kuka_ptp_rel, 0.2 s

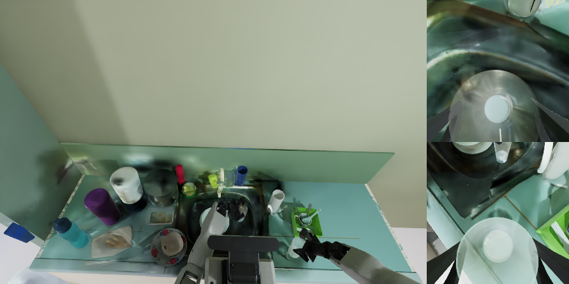R joints -43 -104 83 128 -57 -12 16, 343 -363 178, 41 48 -77, 76 -65 0, 73. L joints 13 -1 -21 -82 -33 34 56, 595 -104 30, 29 -65 -70, -91 -41 -1, 79. Camera -46 69 1305, 70 1 -71, 2 -100 1

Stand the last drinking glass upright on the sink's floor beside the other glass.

R: GRIP(33.0)
L: PTP_REL {A1 -0.07, A2 0.07, A3 0.30, A4 -0.05, A5 -0.06, A6 0.00, A7 0.05}
L: GRIP(37.3)
